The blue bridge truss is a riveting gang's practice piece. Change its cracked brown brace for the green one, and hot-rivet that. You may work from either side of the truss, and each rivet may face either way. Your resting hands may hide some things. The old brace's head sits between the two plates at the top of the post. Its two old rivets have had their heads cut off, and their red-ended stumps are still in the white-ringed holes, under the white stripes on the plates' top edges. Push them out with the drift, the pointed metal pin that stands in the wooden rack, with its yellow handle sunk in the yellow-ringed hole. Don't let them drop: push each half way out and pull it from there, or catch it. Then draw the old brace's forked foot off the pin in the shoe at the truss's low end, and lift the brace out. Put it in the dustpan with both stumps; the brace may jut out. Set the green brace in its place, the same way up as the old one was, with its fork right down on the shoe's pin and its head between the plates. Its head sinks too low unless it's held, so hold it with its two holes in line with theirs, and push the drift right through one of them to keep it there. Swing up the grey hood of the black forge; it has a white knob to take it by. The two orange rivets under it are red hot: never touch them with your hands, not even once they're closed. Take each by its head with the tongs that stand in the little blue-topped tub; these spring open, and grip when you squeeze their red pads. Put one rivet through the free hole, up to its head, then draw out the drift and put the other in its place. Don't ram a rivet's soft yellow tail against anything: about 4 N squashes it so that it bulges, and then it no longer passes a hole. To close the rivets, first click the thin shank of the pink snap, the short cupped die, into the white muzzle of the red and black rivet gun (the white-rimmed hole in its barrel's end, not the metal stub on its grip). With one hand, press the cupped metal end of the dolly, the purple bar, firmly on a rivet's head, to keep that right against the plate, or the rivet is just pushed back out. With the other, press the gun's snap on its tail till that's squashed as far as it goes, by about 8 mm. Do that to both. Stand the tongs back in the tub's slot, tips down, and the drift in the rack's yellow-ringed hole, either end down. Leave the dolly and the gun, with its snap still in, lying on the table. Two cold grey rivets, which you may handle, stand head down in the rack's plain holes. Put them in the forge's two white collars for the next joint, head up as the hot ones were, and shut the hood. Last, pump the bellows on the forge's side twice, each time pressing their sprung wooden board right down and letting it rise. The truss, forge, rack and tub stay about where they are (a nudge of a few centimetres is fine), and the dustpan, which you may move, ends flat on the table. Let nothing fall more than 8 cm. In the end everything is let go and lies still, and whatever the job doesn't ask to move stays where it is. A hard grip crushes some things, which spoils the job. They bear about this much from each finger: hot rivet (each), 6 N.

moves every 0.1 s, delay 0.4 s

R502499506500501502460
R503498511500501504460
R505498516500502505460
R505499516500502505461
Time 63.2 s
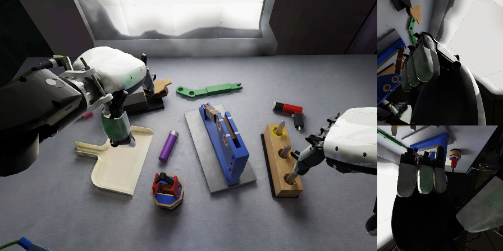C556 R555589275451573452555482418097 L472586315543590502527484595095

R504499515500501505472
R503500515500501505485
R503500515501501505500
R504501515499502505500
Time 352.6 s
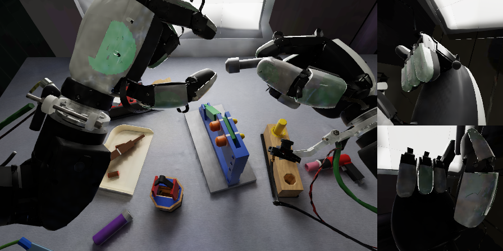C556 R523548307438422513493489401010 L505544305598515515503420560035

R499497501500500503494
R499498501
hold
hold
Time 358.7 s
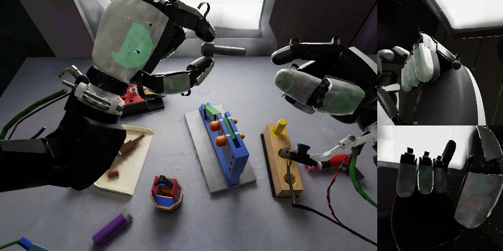C556 R530552307436425515491489401025 L506550316597520514510415552019

R504505499500501494500 L488505514502500507490
R504506499500501493500 L489505514501500506490
R503504500499501496500 L492502510501499504490
R503504499499500496500 L492503510501499504490
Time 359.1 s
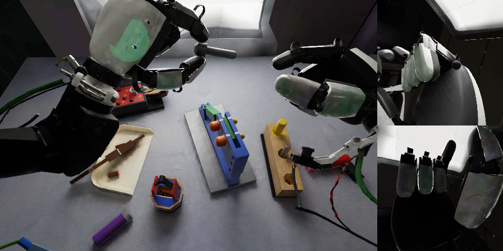C556 R531554307430430515489489401025 L503552319595528512518416551019

R503506499499500494500 L491504509501500506490
R504507499499501492500 L489506512501499507490
R504506499500501493500 L488505513501499507490
R504506499500501493500 L488505513501499507490
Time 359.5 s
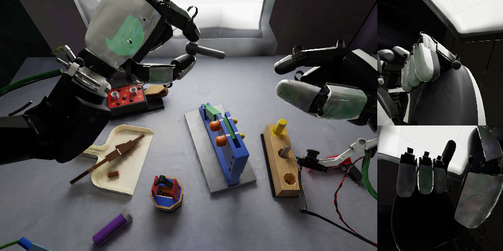C556 R532556306425436517487489401025 L500555324593535512525417550019

R504506499499501494500 L489505512501499506490
R504506498499501494500 L489505511501499506490
R504507499499501493500 L489506511501499507490
R504508499499501493500 L488506511501499507490
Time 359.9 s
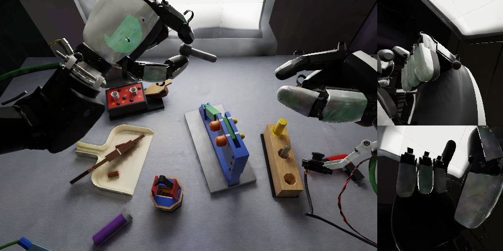C556 R533558306420442517486490402025 L497558326590543512532419550019

R505507499499501493500 L488506511501498507490
R504507498499500492500 L488506511501498507490
R504506499499500494500 L491504509500499506490
R504505499499501494500 L490504509500499506490
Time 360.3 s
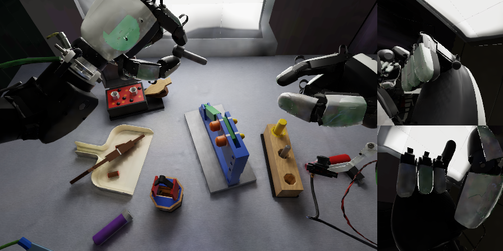C556 R534562306415451519483491402025 L494561330585552512540423549019

R505507499499501493500 L489504510501499507490
R504507498498501493500 L488506510501498508490
R505508499499501493500 L488506511501498508490
R504507499499501493500 L488506510501498507490
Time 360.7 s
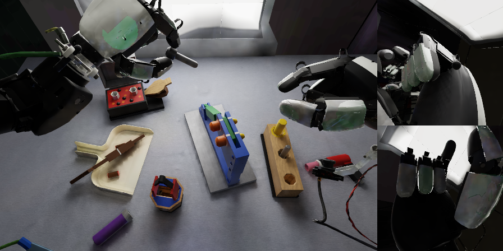C556 R536565305411460520482491402025 L490564333580559512546427550019

R503504499499500495500 L491503508501498504490
R503505498499500495500 L492504506500499505490
R505508499499501493500 L492506507500500507490
R505510498498501492500 L490507509501499508490
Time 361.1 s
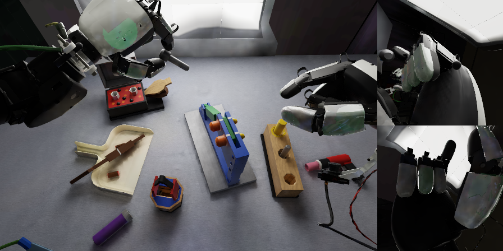C556 R537568305407470522480492402025 L486567336573567514554432550019

R505509498498501492500 L489507510501498508490
R504506498499500494500 L491506508501498507490
R504507499499500493500 L492506507501499507490
R505510499499500491500 L492506507501499508490
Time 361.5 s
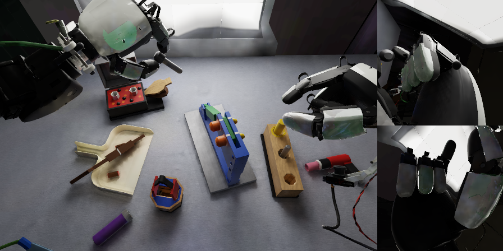C556 R539571304405477522479492403025 L484570338568572514558436550019

R505510498499501492500 L491507508501499509490
R505510498498501492500 L490507509501499509490
R503507498499500494500 L494504507501499506490
R503507499499500494500 L494504507501499506490
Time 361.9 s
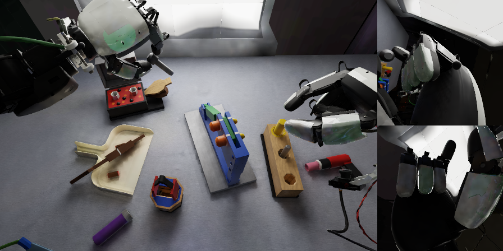C556 R541575304403490523478493403025 L479573341558580516565443550019

R505510499499500492500 L493506506501499508490
R505512498498500491500 L491507507501499510490
R503511498498500492500 L492506507501499509490
R503511499498500492500 L493505508502499508490
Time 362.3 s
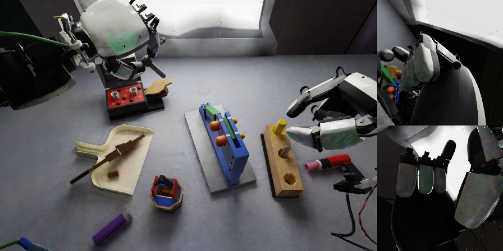C556 R543579303403501524476494403025 L476576343549586517570450551019

R504512499499500491500 L493506508502500509490
R504512500499500491500 L493506507502500510490
R504511500499500492500 L494505507502500509490
R504511500499500492500 L494504507502500508490
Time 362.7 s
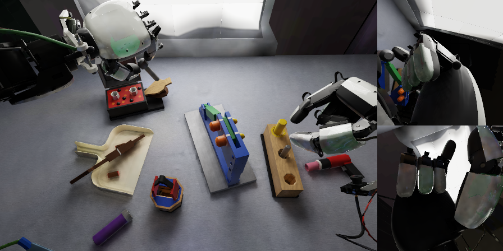C556 R545584303404515524475495403025 L472579345537591519576459551019

R505512501499500491500 L494505507502500509490
R506512501499500491500 L494505507502500510490
R505510502499500492500 L495504506502500509490
R506509502499501492500 L495504507502500509490
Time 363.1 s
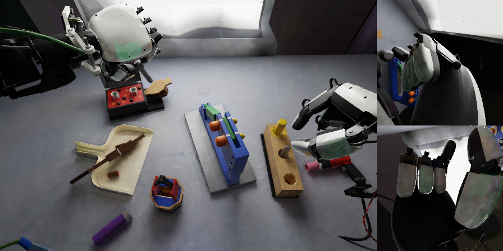C556 R547588303407527523475497403025 L470582347526594521580467549019

R505508502499501493500 L494504507501499510490
R505508502499500493500 L493504508501499510490
R504507502500500494500 L496502507502500508490
R502503502 L496502506501499506490
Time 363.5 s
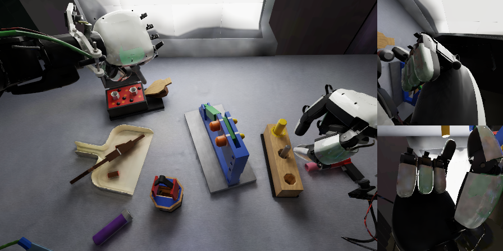C556 R551594303412541522475499403025 L466585349512597523585478548019

L496503504500499504490
L495502504500499504490
L495502504500499504490
L495502504501499503490
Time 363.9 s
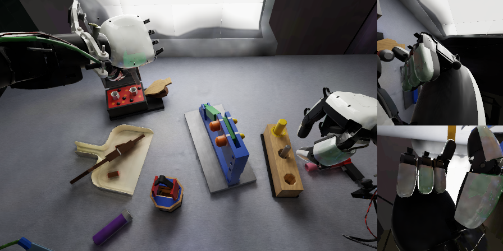C556 R553596303416549522475500403025 L464587351500597524587488548019

L496502504500499503490
L496503503500499503490
L497501503500499503490
L498501502
